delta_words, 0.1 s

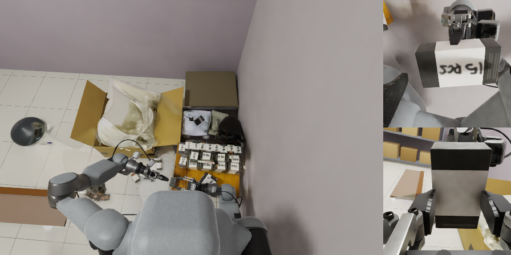R -112 1161 209, -97 4 22, 21 -20 96, 45. L -142 1156 217, 92 17 -35, 9 -97 -23, 100. Camera 1469, -1 90 43, 100 1 0

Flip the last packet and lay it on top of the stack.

R right 0 close 15 L right 10 down 1 near 3 tipaway 0 open 1
